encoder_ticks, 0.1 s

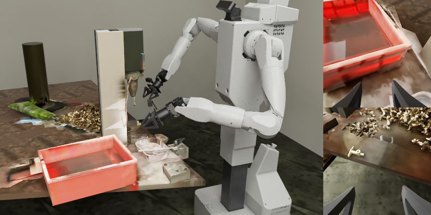R joints 13 -98 38 104 -78 17 9, 452 -494 137, 73 38 -57, 45 -89 -2, 60. L joints 18 38 -32 -105 55 35 -28, 671 170 217, 85 -19 -49, -22 -98 0, 37. Torso joints -226. Base. Head -6 56. Camera 1104 1681 888, -31 -89 -34, -94 33 0
2198,939,2481,3227,1159,2242,2145,60,2253,2478,1678,851,2674,2448,1731,37,-226,0,0,2048,1983,2686

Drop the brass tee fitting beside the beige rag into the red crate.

2198,939,2481,3227,1159,2242,2145,62,2247,2482,1681,841,2676,2449,1726,38,-226,0,0,2048,1983,2686
